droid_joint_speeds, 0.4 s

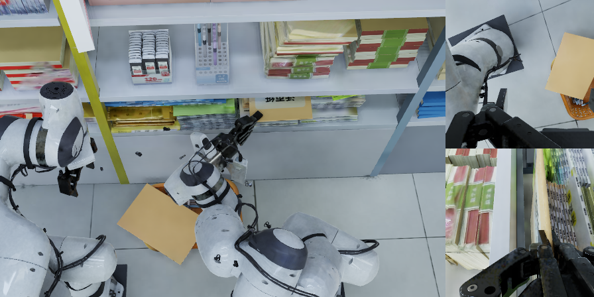R joints -32 -42 89 -149 -55 114 44, 407 -180 -70, 68 -73 3, 4 0 -100, 6. L joints -7 -59 -3 -148 -2 78 100, 190 292 0, -16 5 -99, 92 -35 -17, 88. Camera -415 -46 1306, 46 -2 -89, -4 -100 0

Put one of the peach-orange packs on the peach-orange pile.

[-0.38, -0.03, 0.22, 0.13, -0.08, 0.15, 0.06, 0.97, 0.00, 0.00, 0.00, 0.00, 0.00, 0.00, 0.00, 0.00]
